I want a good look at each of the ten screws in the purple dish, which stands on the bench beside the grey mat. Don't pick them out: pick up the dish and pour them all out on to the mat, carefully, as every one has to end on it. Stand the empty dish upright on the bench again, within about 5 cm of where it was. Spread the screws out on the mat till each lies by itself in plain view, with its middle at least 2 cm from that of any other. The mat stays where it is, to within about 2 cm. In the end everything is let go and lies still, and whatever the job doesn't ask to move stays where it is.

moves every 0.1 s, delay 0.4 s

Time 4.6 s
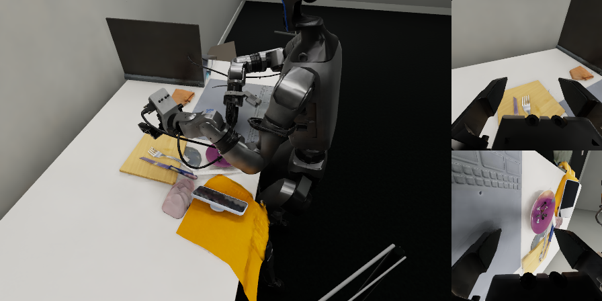C544 R503655436491572432486431429082e544619485 L446627413427531561563494577082e515631377

R497493496
R497493496
R495496492498499502460
R493500487498499502460
R492503484499499502460
R492504485500500502475
R492504485500500502487
R493501489
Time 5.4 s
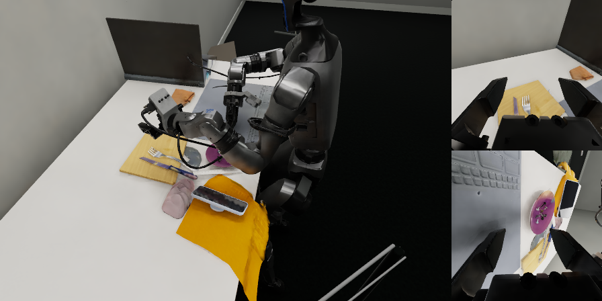C544 R503656434491572431487430429049e543619484 L446627413427531561563494577082e515631377

R495502490
R495503490
R495502490
R496503491
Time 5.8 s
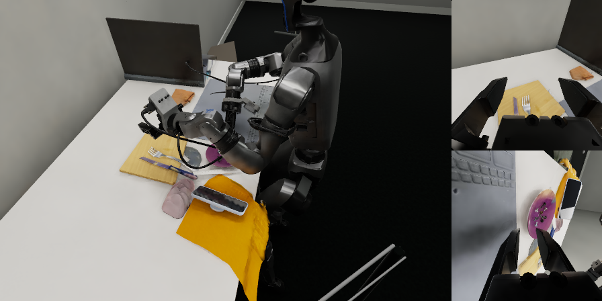C544 R502659430491572431487431429025e542621481 L446627413427531561563494577082e515631377

R496502491
R496502489
R497501491
R497500493
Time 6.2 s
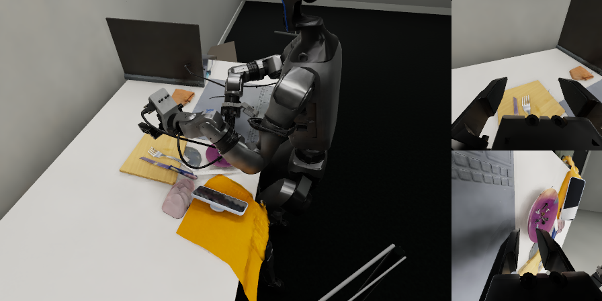C544 R501661428490573432487431429025e541622478 L446627413427531561563494577082e515631377

R497498494498499502475
R497496495498499502475
R498495495499499502488
R498495496
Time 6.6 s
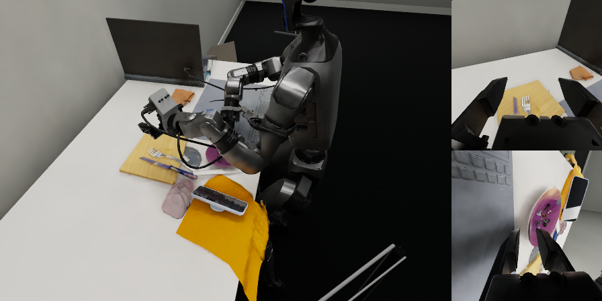C544 R500664426490573432487431428025e540623477 L446627413427531561563494577082e515631377

R498495496
R498495496
R498489496
R498483496
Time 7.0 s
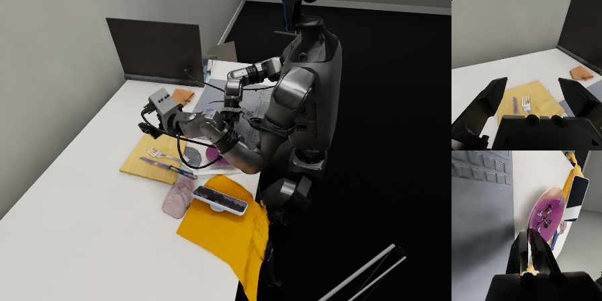C544 R500664425490572432487431429004e540623476 L446627413427531561563494577082e515631377

R498477496
R497473495496499502497
R496472494496499502497
R495478494496499502497
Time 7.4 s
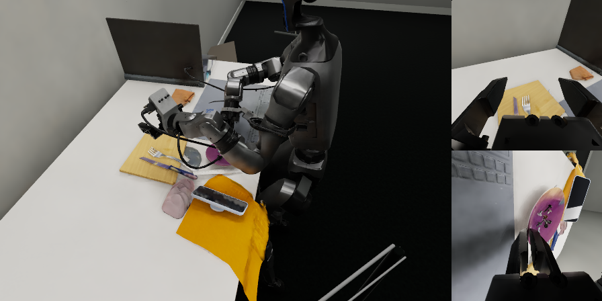C544 R500663426490573433487432428004e540623477 L446627413427531561563494577082e515631377

R495484494497500502497
R496489496497500502497
R496489496497499503497
R497490496497499502497
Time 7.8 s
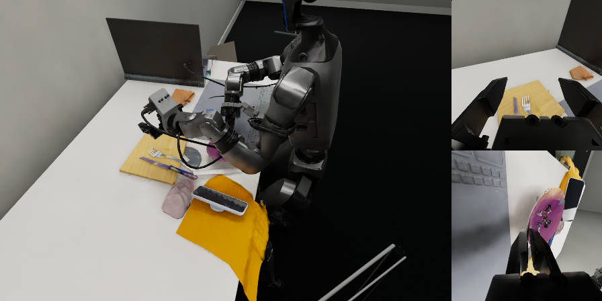C544 R501659426491574433487432428004e540622478 L446627413427531561563494577082e515631377

R496490495497499502497
R496491496497499502497
R496491496498499502497
R496491495498499503497
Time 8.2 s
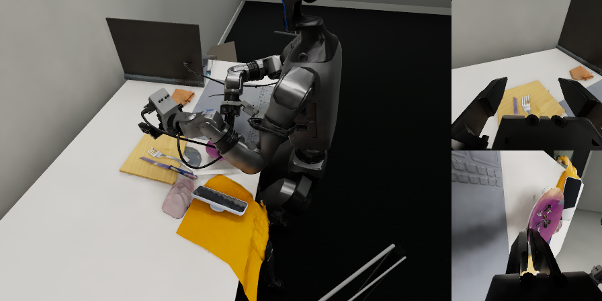C544 R501658426491573433486432428004e540622478 L446627413427531561563494577082e515631377

R496491496498499503497
R496490495497499503497
R496491496498499502497
R496491496498499502497
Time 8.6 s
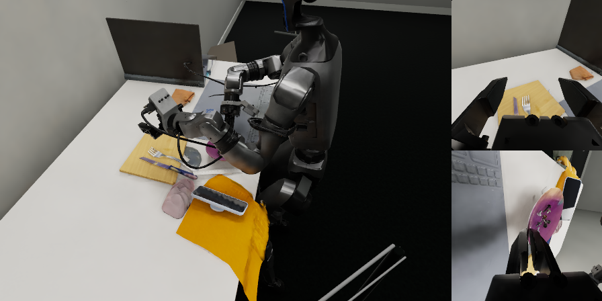C544 R501658426491573432486432428004e540622478 L446627413427531561563494577082e515631377

R496491496498499502497
R496491495497500502497
R496491495497500502497
R501492499498504499497
